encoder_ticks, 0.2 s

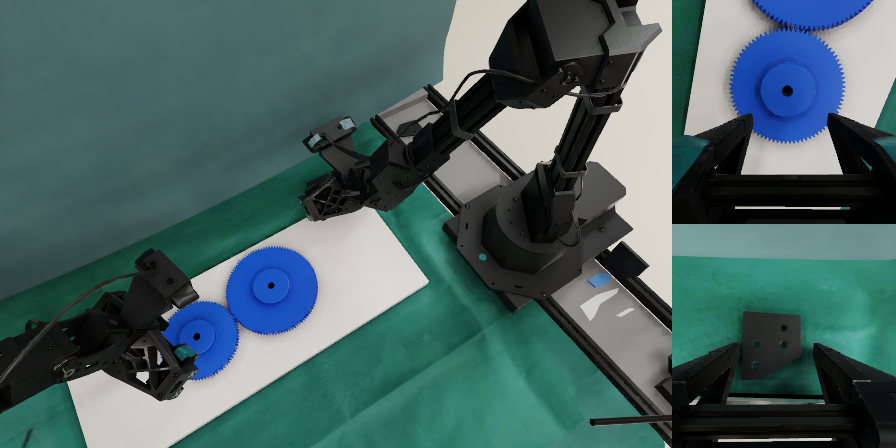R joints -32 11 52 89 -34 -42, 272 -247 16, 67 3 -74, 4 -100 0, 56. L joints 18 3 32 -1 34 1, 120 87 85, 11 -34 -93, -96 -30 0, 56. Camera -116 -33 699, 40 -24 -88, -52 -86 0
1678,2176,2639,3063,1667,1569,56,2253,2081,2408,2035,2429,2064,56

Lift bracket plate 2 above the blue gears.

1680,2188,2639,3040,1666,1594,56,2253,2081,2408,2035,2429,2064,56
